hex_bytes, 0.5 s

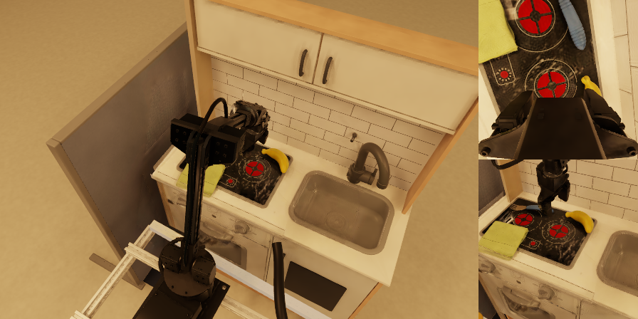R 38 713 612, -1 97 23, 64 -17 75, 56. Camera 811, 0 78 62, 100 0 0

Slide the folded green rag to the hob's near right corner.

9E855D8C48F5756664000
